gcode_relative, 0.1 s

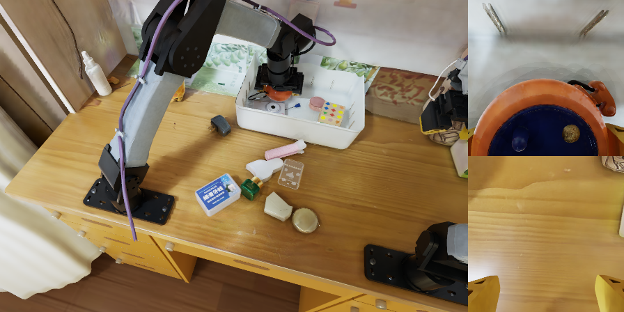R 256 -320 151, 21 2 -98, 8 -100 0, 64. L 437 36 28, 39 -9 -92, 1 -100 10, 78. Camera -198 20 560, 56 13 -82, 25 -97 1

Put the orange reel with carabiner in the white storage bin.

T1 G91 G1 X0.0 Y0.0 Z0.0 A0.0 B0.0 C0.0 S65.2
T2 G91 G1 X0.2 Y-0.3 Z-1.7 A0.3 B0.0 C0.1 S36.8
